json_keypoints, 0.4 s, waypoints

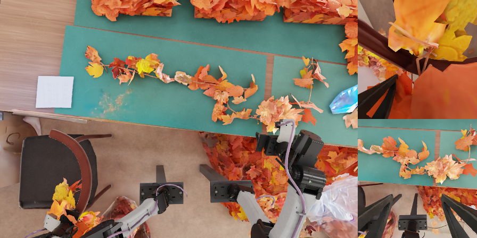R 275 -222 304, 46 -1 -89, -3 -100 -1, 90. L -114 573 25, 0 -3 -100, 96 -28 1, 78. Camera 295 197 1098, 5 -10 -99, 0 -100 10
{"right": {"points": [219.2, -221.6, 410.5, 276.5, -167.5, 304.7, 272.8, -277.0, 303.4]}, "left": {"points": [-114.2, 577.2, 145.0, -66.4, 559.2, 25.7, -160.8, 587.2, 24.3]}}

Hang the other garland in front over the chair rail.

{"right": {"points": [219.1, -221.6, 410.6, 276.5, -167.4, 304.8, 272.8, -277.0, 303.5]}, "left": {"points": [-115.5, 578.2, 146.2, -62.2, 560.6, 26.9, -167.0, 591.7, 25.6]}}
